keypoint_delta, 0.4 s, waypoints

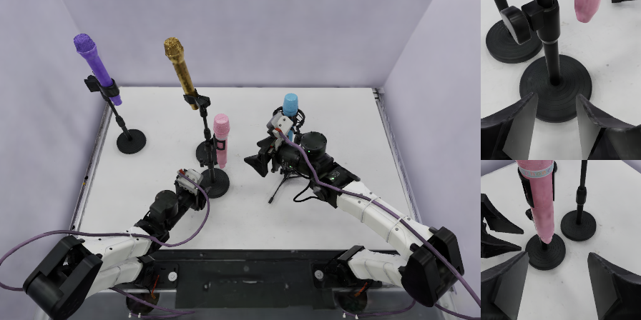R 37 702 449, -83 19 53, 54 5 84, 64. L -122 868 424, 50 23 84, 86 0 -51, 43. Camera 960, 0 86 51, 100 0 0

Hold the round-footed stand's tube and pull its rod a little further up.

R485486516491486462473479482 L496509494492507505499506499
